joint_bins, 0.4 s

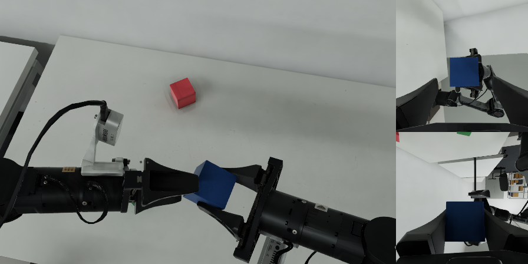R joints 19 76 -51 86 56 76, 249 -16 294, 20 95 -24, -98 22 3, 48. L joints -18 69 -51 -84 55 13, 237 33 309, 26 -93 -27, -4 -29 96, 89. Camera 135 -16 750, 40 8 -91, 20 -98 0

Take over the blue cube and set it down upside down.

128 128 128 128 128 128 11 113 136 124 122 113 134 213
